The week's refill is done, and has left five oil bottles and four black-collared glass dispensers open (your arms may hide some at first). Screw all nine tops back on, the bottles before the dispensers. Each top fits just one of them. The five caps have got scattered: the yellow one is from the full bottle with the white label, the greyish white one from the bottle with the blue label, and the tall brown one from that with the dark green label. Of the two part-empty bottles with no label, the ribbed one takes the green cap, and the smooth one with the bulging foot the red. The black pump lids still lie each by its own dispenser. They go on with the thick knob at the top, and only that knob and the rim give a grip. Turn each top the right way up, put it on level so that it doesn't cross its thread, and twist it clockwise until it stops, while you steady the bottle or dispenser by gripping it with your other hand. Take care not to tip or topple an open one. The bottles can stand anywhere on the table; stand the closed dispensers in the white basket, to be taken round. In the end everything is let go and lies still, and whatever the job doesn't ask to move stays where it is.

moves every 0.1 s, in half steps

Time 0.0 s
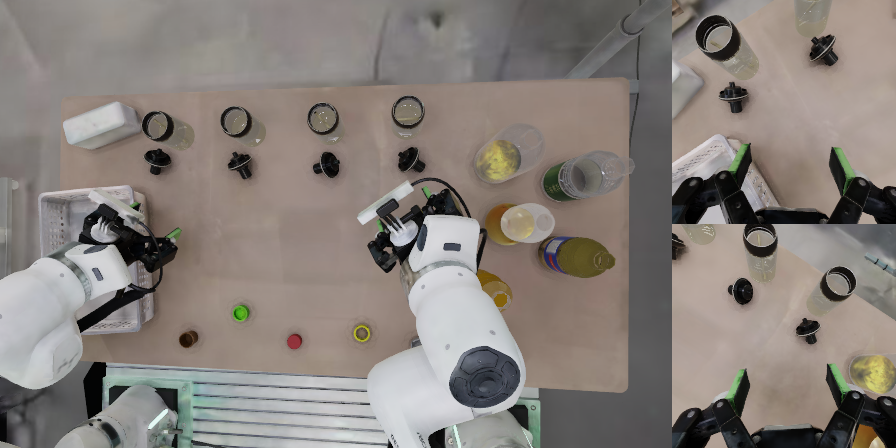C583 R505678262479583551580485557083e555578132 L393687257518587545585510448082e347578133

R477494482496508500467
R454486464490516502467
R440478451487520499470
R468484472492512499479
R471490475492512499487
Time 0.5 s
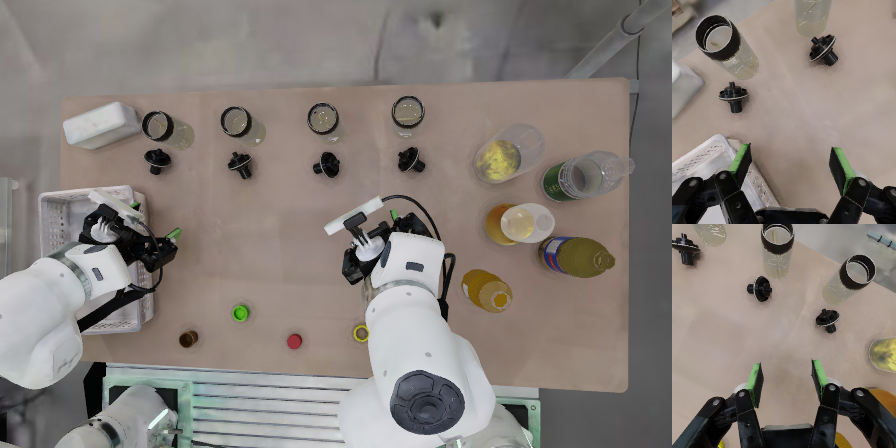C583 R496675254484587547587489549052e551579125 L393687257518587545585510448082e347578133

R461490469490518502495
R439482453487520501500
R463482469492512499500
R470492474492514499500
R459496468490518502500
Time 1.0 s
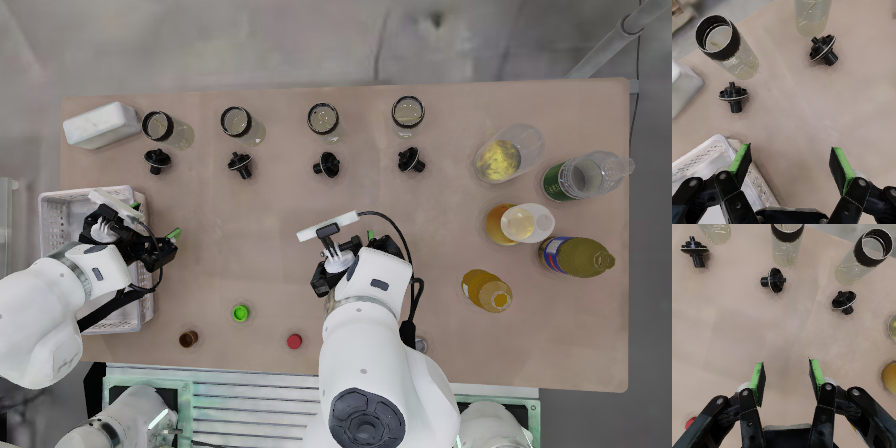C583 R487673246489590542592494538050e549580121 L393687257518587545585510448082e347578133

R437492454488520502500
R461492473491514501500
R467500475491514501500
R454506470488518502500
R434504455487520501500
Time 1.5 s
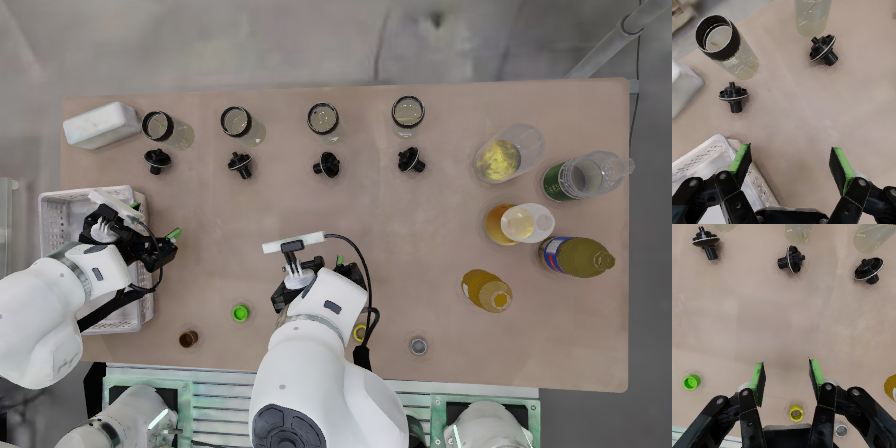C583 R472673235494594534597499522050e546580122 L393687257518587545585510448082e347578133

R460500472492512499500
R465506479491512501500
R457516473490518502500
R434518460487520501500
R458508476492514499500
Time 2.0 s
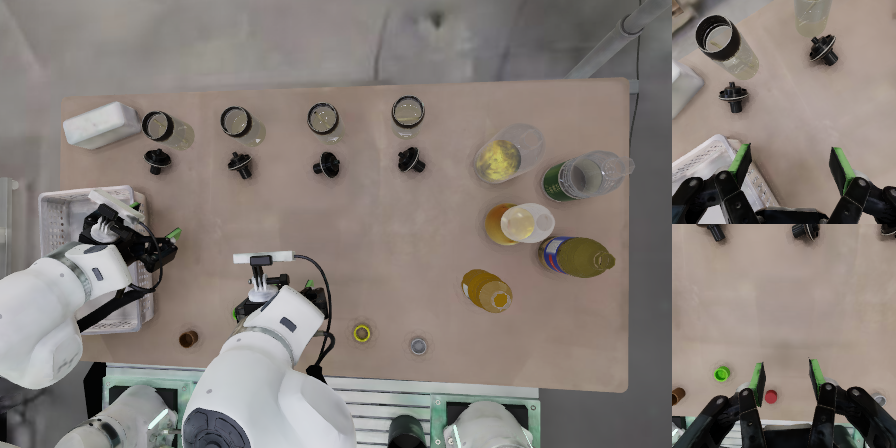C583 R460675226497597526600501508050e542579128 L393687257518587545585510448082e346578133

R466514482492514499500 L503492497490500498465
R458522476490518502500 L507484494481502494465
R439532464488518502500 L510472496475504492468
R460516481494512500500 L505480498483502493477
R466520484492512499500 L506486496483502495486
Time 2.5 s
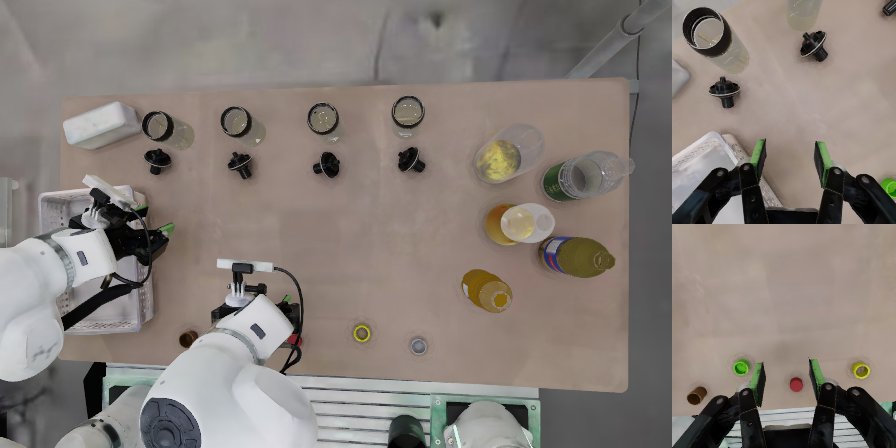C583 R450680220499598519600502496050e539579137 L394683256522592533584499446053e344578134

R457530478491516501500 L509486493481502494495
R442542467488518502500 L510476496475502492500
R465526485493512501500 L507482499484502496500
R469524487493512501500 L508486497484502496500
R461530479491516501500 L510484496481500494500
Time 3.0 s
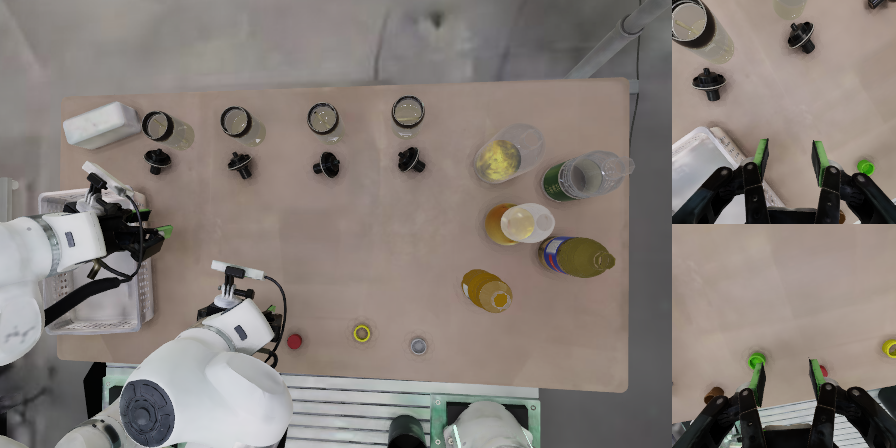C583 R439689214499599510598503481050e536580151 L396680254527595516583486447048e344578137

R445544471489516500500 L508476497475502492500
R463530489494510500500 L506482500483502493500
R473518491496510500500 L507490499487502495500
R476516486496510500500 L506492496489502495500
R472522484494508500500 L505486498488502497500
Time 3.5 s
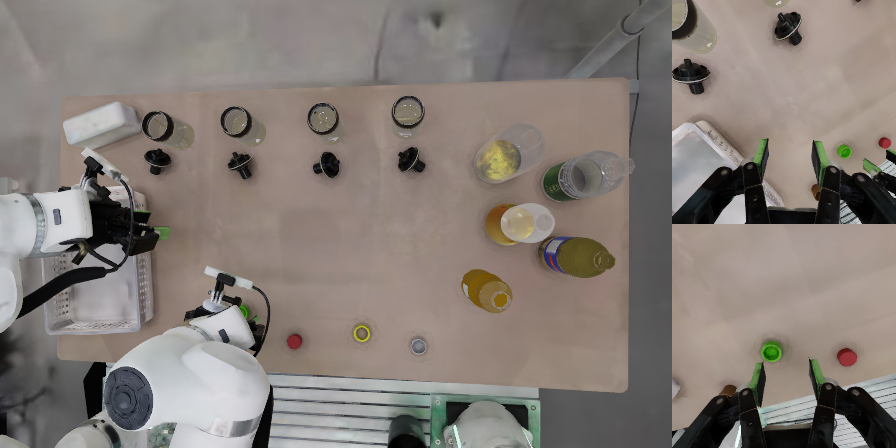C583 R430696208499600503596502471050e532584164 L397676253531595502582474449048e345578142

R478520495496506500500 L504488500490500498500
R484512498498506499500 L505492498493500497500
R488508493498504499500 L502494501494500498500
R488508493498504499500 L502494501494502498500
R490508498 L504494500494502498500
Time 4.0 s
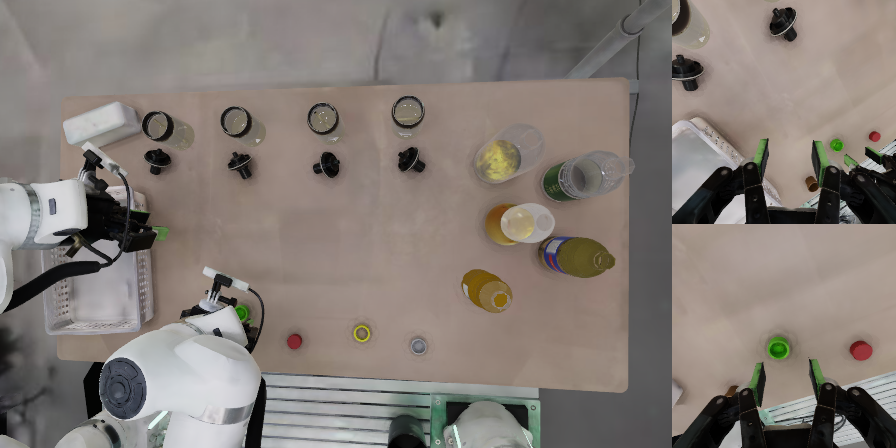C583 R426699207499600500595501467050e530587169 L398674253532595496581470450048e346578144

R490508498498504499500 L504494500494500498500
R489508495 L503494499494500498500
R492506499 L502496501
R497504501 L501498503
hold
